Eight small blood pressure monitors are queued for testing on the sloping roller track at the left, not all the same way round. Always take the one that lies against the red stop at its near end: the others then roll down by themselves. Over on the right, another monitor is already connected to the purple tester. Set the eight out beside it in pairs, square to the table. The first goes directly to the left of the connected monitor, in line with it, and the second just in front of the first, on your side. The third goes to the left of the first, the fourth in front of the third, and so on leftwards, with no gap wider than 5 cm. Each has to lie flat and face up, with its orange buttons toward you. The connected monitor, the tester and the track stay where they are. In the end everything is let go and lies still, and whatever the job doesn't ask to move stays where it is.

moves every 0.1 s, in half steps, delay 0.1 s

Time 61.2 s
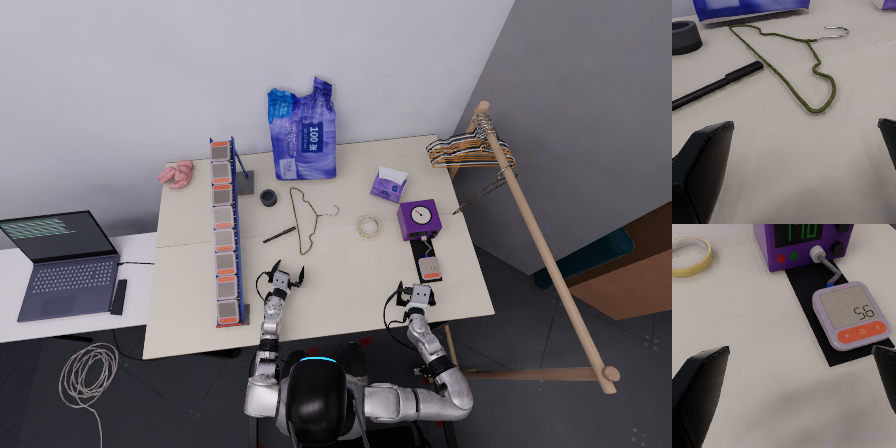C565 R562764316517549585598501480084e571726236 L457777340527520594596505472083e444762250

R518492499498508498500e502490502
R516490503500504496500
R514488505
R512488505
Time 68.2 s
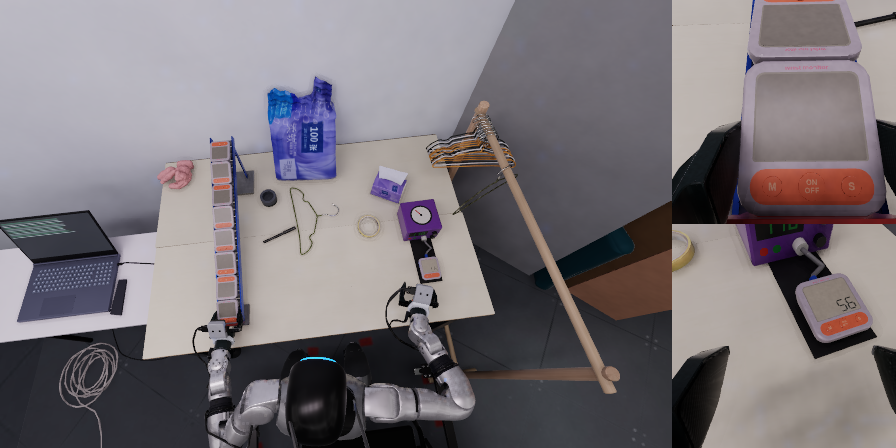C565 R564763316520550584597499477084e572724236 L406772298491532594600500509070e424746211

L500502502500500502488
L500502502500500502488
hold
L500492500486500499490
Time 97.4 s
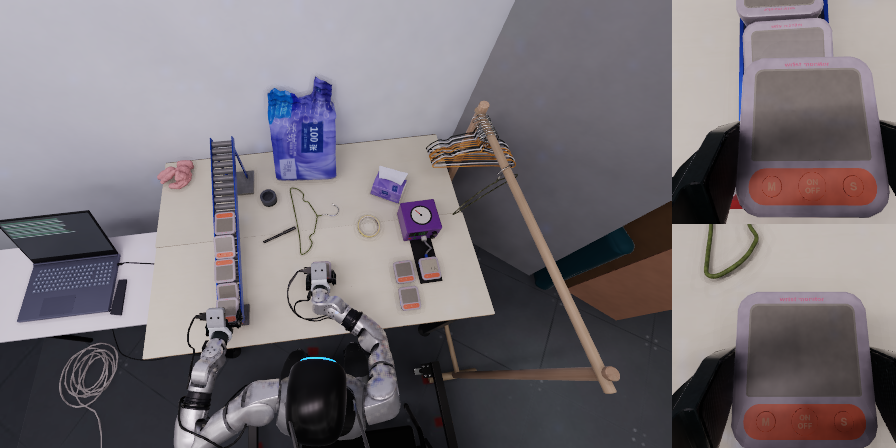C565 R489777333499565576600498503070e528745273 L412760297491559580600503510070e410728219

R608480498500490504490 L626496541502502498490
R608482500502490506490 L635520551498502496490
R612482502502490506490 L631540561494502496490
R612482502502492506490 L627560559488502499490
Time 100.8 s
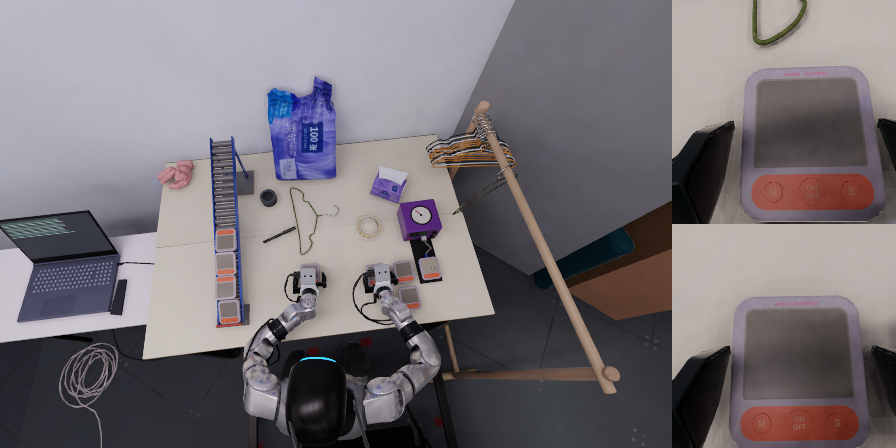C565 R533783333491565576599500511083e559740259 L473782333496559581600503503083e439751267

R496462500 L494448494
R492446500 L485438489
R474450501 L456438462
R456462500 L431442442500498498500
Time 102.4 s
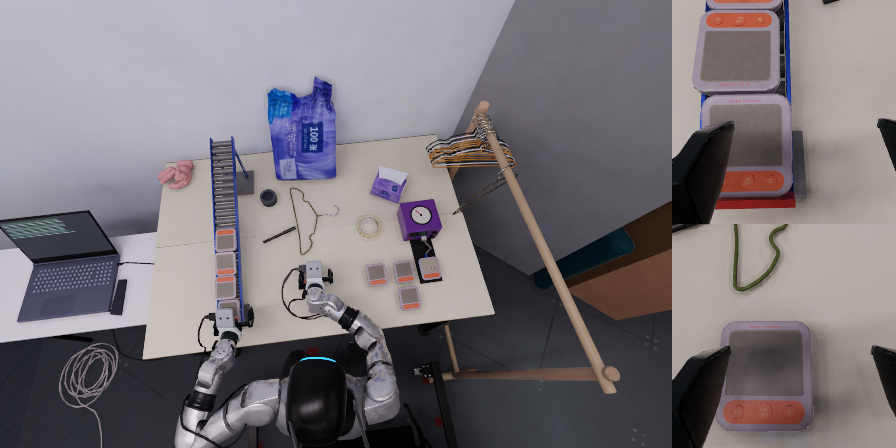C565 R476773333498565576600501502083e519743275 L414762297494557582600500508083e411728216

R480502501 L451512491
R484500499 L469508490498494504500
R488496497504496500500 L481504491498496504500
R488496497504496500500 L483506491496496504500
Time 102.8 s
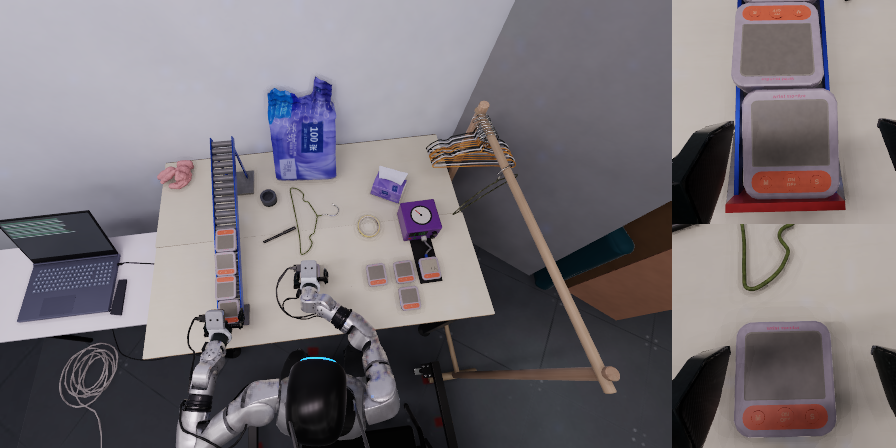C565 R476774334500566575600500500083e516742275 L410763297494556583600500507083e411728214

R488494497504494500500 L483506491496496502500
R490498497504496498500 L483506491496496502500
R488498497 L488502495
R494498498 L494500498
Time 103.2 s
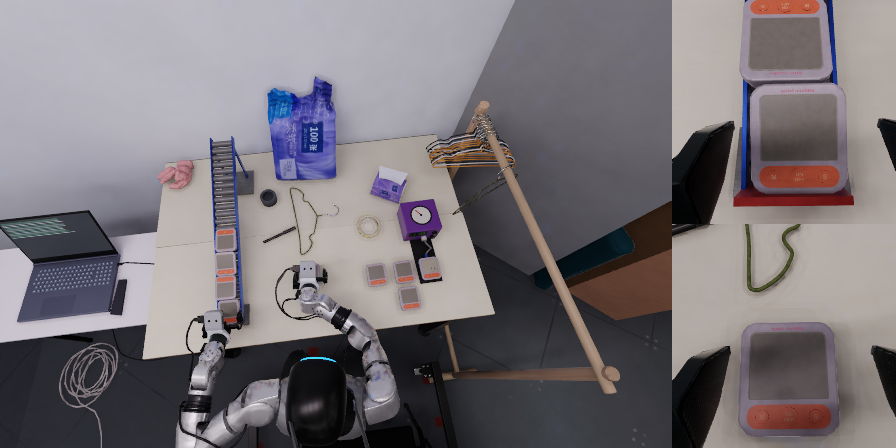C565 R474773333499564577600500502083e515742275 L408763296492557582600501509083e411728214

hold
hold
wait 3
R494516498 L500512504516500501500
R490532497 L500524508530500502500
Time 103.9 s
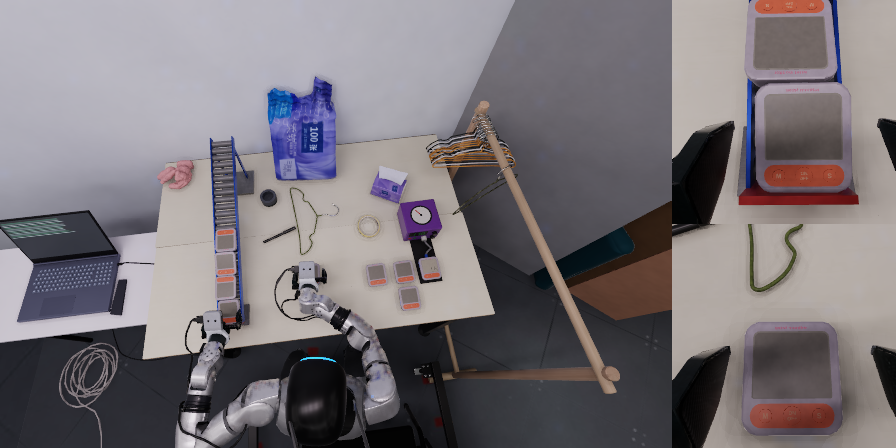C565 R474773333498564577600499503083e515742275 L408763296492556582600501509083e412728213

R496548498 L503538514532502504500
R504554500 L505544518524504505500
R506544500 L507540512512504503500
R504532498 L506532506
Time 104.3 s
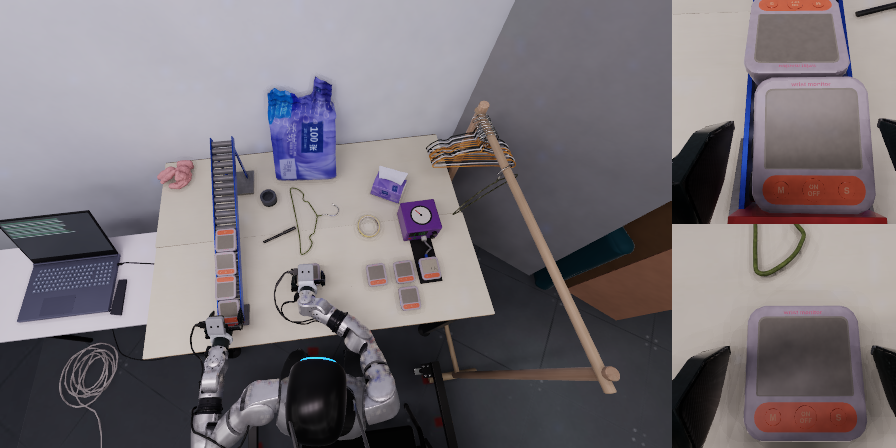C565 R472781333498564577600500503083e513743273 L407770298490541591599501510083e417737212

R504522498 L506520504
R504518498 L506512504
R502514498498500500475 L508508504500500498475
R502512496498500500475 L508504502502500498475
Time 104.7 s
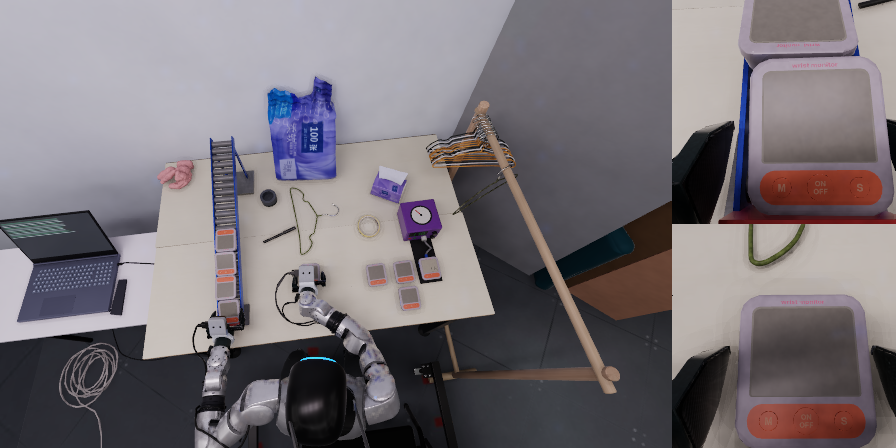C565 R473783333498563577600500503072e512744273 L407773298491541591600502509071e418739212

R502510496498500500486 L506502502502500498487
R502510496498500500489 L504502502500500500488
R502510496498500498489 L504502502500500500488
R502510496498500498489 L504502502500500500488
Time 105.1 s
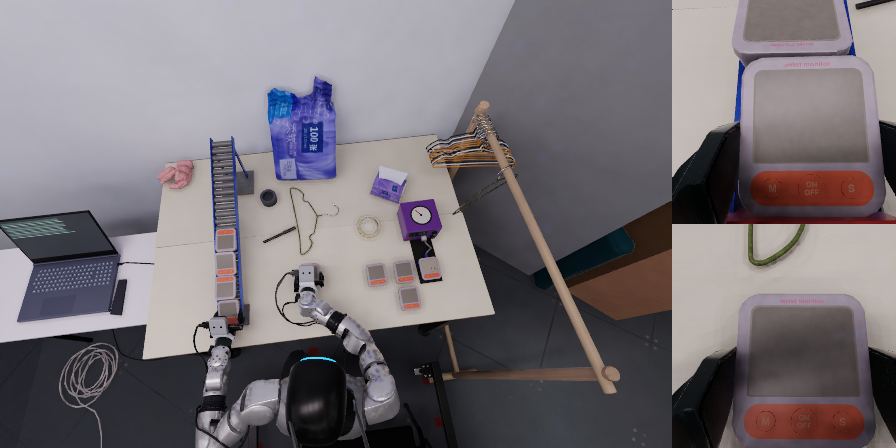C565 R473783333498563577600500502070e512744273 L407773299491541591600502509070e418740212

R502508496 L504502500
R502508496 L504502500
R502508496 L504502500
R502508496 L504502500
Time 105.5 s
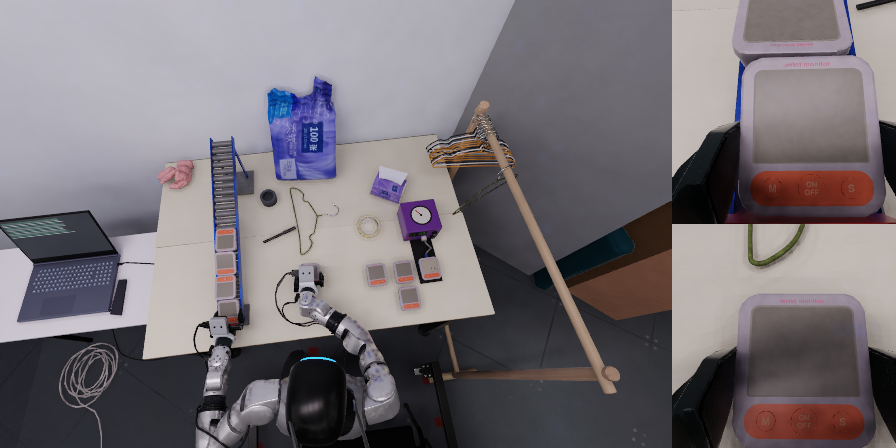C565 R473783333499563578600500502070e512744273 L407773299491541591600502509070e418740213

R502508496 L504502500
R502492496 L504484498
R502476496 L504466496
R510448493 L506430492
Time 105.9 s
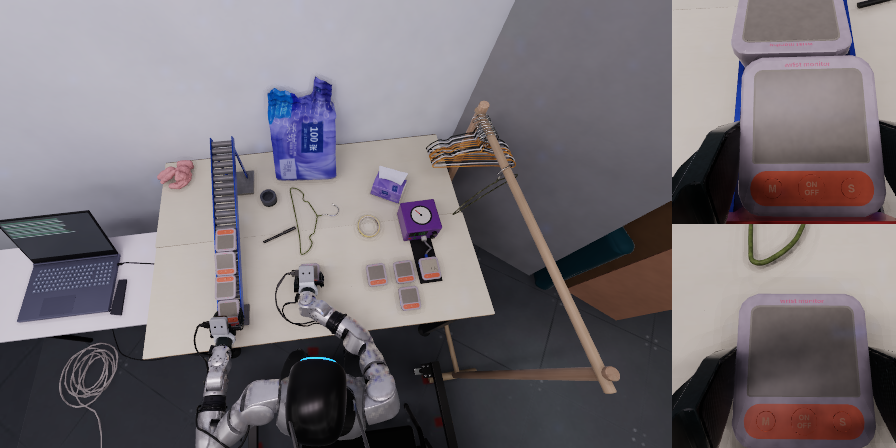C565 R473782332499564577600498503070e513744273 L408772298490542590600503509070e417738212

R516424495 L505404490
R543430486502496504490 L526410501506502498490
R565450473500494504490 L545428514508502498490
R598468459500494504490 L586466527
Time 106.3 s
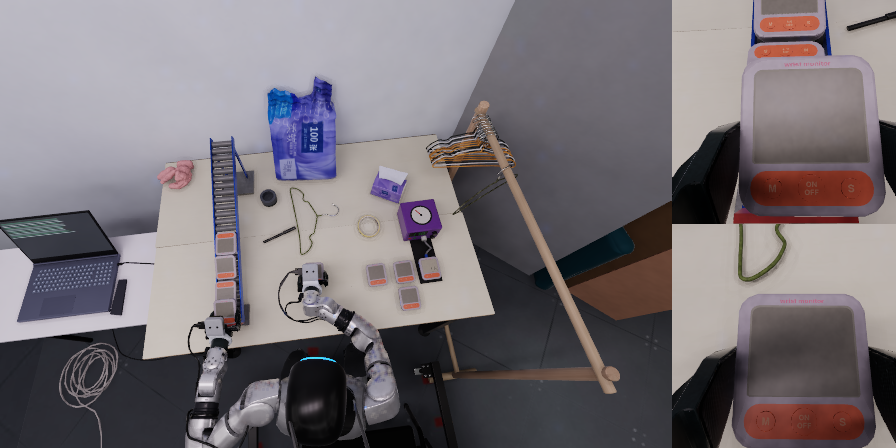C565 R479774331499565576600498503070e521744274 L410760297490542590600503509070e415733211

R613474450502492504490 L614488540
R627476449504492504490 L641512557496506496490
R623474447504490506490 L643534560488506497490
R621472449504490508490 L642556563474506497490
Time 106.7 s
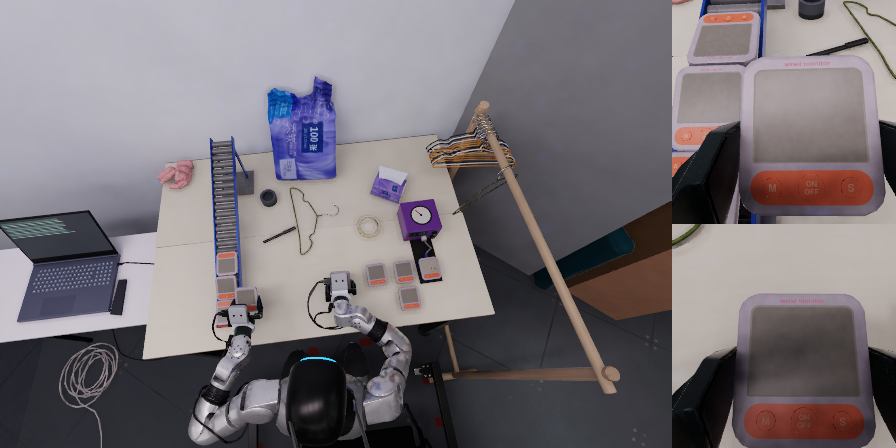C565 R503774322498566575600497505070e544747265 L429756307491538592600502509070e414739224

R622472451504490508490 L636568563464506498490
R616472458506492506490 L634578565456506500490
R608474464508494506490 L630576565456506502490
R577486482510496507490 L618574564460506504490
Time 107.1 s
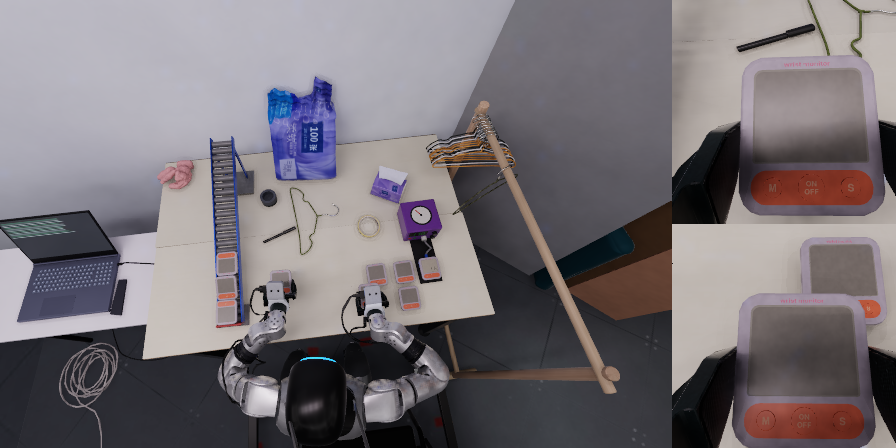C565 R529774309493568573599499511070e564739248 L457764323496554584600500505070e426751255

R558498497512500503490 L606570564468504504490
R529514510512500503490 L573566546480502503490
R525530513508504498490 L544560534492500502490
R513530511506502498490 L517542521
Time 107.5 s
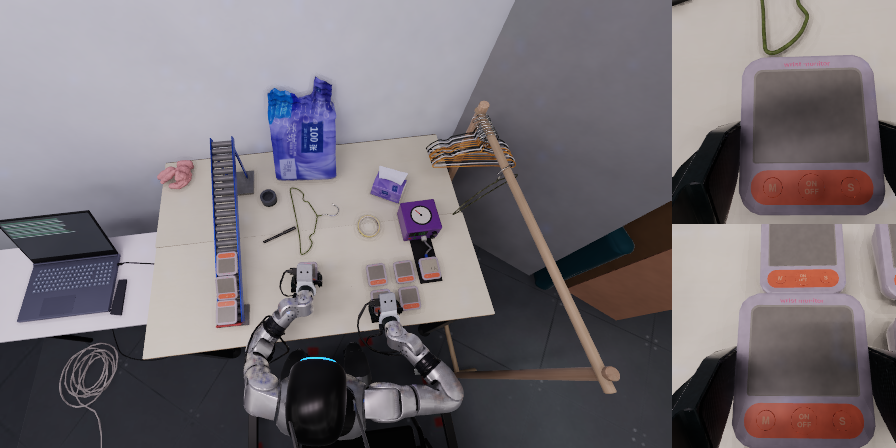C565 R535778308489565575599502513070e568735239 L471778331496567574600502504070e440752268

R512528505 L515526517
R514516505504504496490 L511510511506500500490
R512510505504504498490 L510504507
R510506503 L510498507
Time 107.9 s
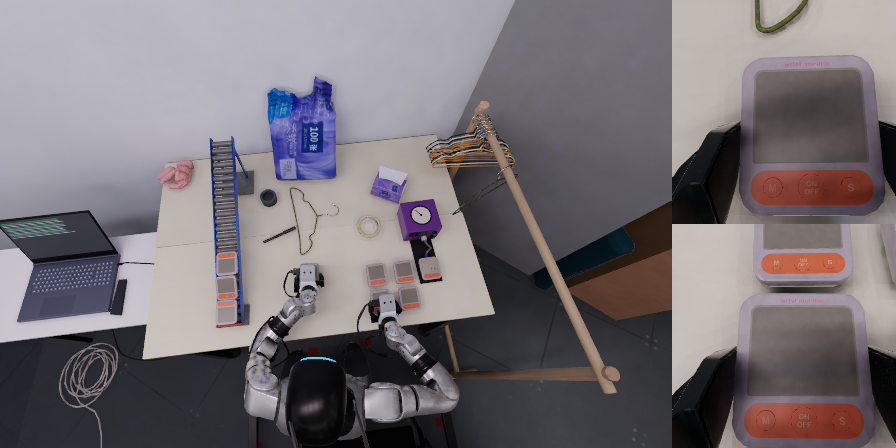C565 R535782308490565575599501513070e567738239 L472783332495567574600503504070e442752268

R510504503 L510496507506502498490
R508500504502502498514 L508494506506502498514
R508500504502502498514 L504492506504502498514
R508498504502502498510 L506490504504504498510
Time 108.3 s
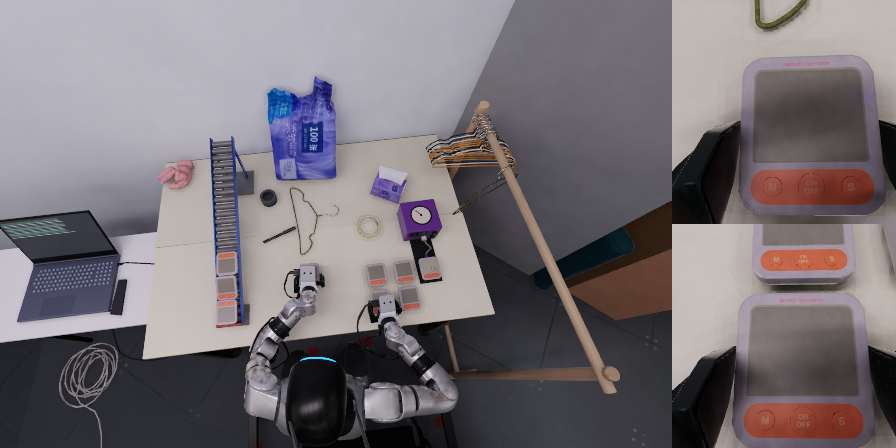C565 R535783308489565576599501513077e566739239 L472784332494567574600503505077e442753267

R508496504 L506488506
R508494504 L508488506
R508494504 L508488506
R508496504 L508488506
